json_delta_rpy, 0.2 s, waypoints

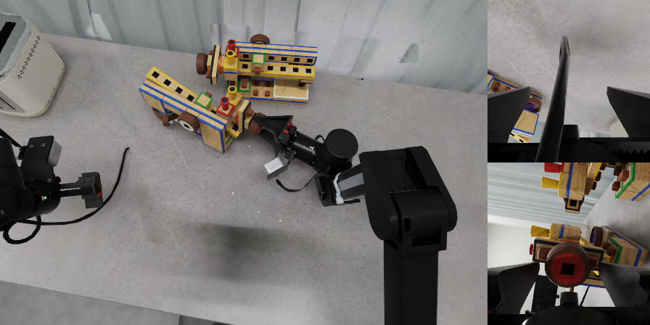R 478 -11 127, 42 91 0, 14 -6 -99, 71. L 280 335 179, 41 -2 -91, -16 98 -9, 92. Camera 134 1 757, 37 3 -93, 8 -100 0

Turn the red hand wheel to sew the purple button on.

{"right": {"rotation": {"roll": 37.6, "pitch": 52.3, "yaw": 19.4}, "grip": 0.78}, "left": {"position": {"x": 0.2, "y": -0.1, "z": -0.6}, "rotation": {"roll": 0.1, "pitch": 0.2, "yaw": 0.4}, "grip": 1.00}}
